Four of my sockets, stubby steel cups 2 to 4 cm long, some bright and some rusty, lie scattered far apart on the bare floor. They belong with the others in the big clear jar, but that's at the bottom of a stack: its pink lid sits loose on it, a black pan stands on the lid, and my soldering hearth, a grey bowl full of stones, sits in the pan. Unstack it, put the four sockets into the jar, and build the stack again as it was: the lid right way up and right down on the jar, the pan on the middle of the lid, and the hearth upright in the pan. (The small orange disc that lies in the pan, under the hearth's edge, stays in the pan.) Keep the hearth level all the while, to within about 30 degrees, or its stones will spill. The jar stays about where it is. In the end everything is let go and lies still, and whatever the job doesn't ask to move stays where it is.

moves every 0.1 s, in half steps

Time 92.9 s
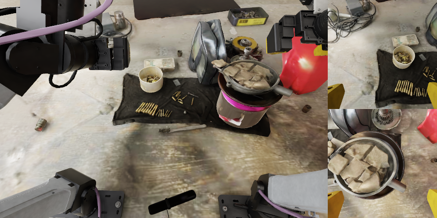C552 R569568343500588547600502496094 L457568347501556583600501498095

L483512497496500504500
L468526494489498510500
L447542488483498515495
L440554483478500520495
L437558480477502520494
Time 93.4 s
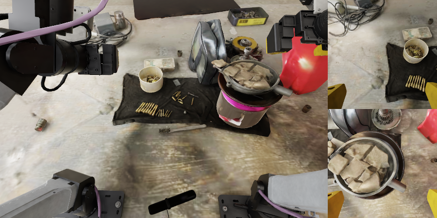C552 R569568343500588547600502496094 L449573346495561579600506502090

L440558478476506519500
L441558480475508517495
L443558479474508515500
R503510492495508509493 L446558480475510512495
R505518484490516521493 L446560482476512510500
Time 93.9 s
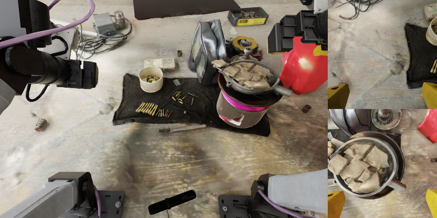C552 R569568343500588547600503494090 L433584343486572568599517503082

R507528474485526532489 L447562484474512506495
R502536468482530540492 L450562485475512503500
R496540464480530546488 L450560485479514502495
R493540463481530547492 L450558485479514499500
R491536464482530549489 L451556486481514498495
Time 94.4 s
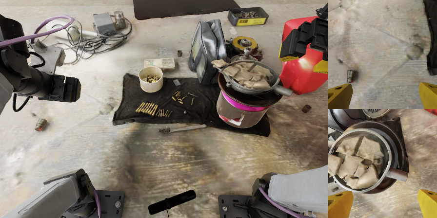C552 R573573338491591541594522473071 L419595339484581556598518501075

R487534464485532550493 L453554490483514497500
R488532466485532550489 L451554491487514495500
R486530467486532549492 L449554492490512494500
R486526467489532550489 L448552494492512493494
R484526468489532550493 L449550496494512492494
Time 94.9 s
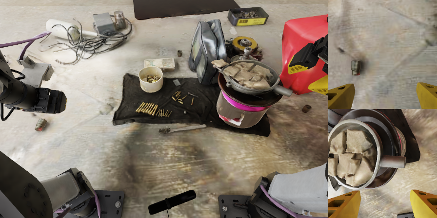C552 R575580332476589538577541451054 L406606335488588547599514499069

R484524468492534551489 L447548497497512490494
R483520470495534549492 L446550495499512489500
R481522471495534549489 L446550495501510488495
R479518475499534547493 L449550496504510489500
R477520480501534547490 L450548498505510488495
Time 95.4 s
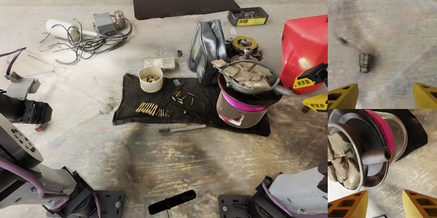C552 R576588327463583541550555433037 L393617333494590543600507499061

R475520486502532544493 L453542499506510490500
R477514494503524534500 L466528503507510492500
R476514505506518526500 L472516507509508496500
R475514512506514522500 L474506511512506496500
R473514513506512517500 L474504511512504496500
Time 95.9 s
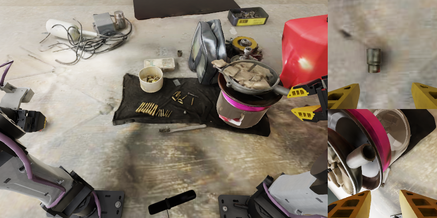C552 R574593326456577546531561427032 L387624331499590543600502498059

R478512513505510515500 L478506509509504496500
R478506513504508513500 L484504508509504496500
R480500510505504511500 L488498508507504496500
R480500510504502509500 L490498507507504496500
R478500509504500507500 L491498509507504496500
